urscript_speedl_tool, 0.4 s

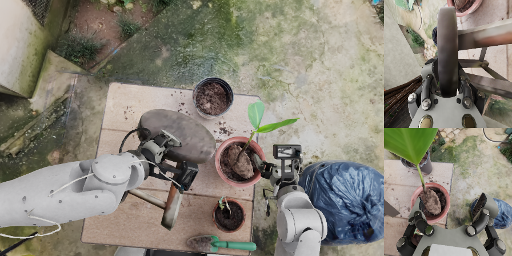R 291 908 120, -3 61 80, 100 1 2, 121. L -24 796 128, 48 76 44, -36 63 -69, 32. Camera 1117, 4 98 21, 100 -4 0

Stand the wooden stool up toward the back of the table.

speedl(in_tool([0.000, 0.000, 0.000, 0.00, 0.00, 0.00]), a=5) # right
rq_move(0) # right
speedl(in_tool([-0.061, -0.042, 0.006, 0.66, 0.09, 0.20]), a=5) # left
rq_move(255) # left
